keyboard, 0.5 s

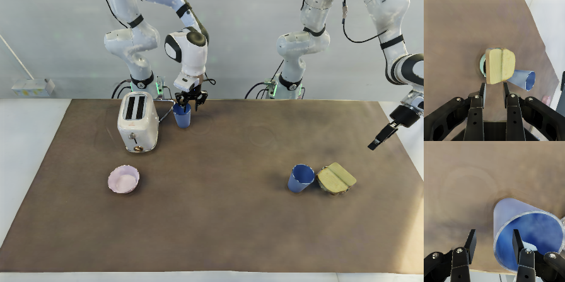R -89 798 740, -12 99 -3, -96 -12 -25, 48. L 595 719 489, -54 73 -41, -61 -68 -41, 30. Camera 891, 1 82 58, 100 -1 0

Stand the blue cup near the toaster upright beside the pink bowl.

R> x1 L> d4 r9 w3 l1
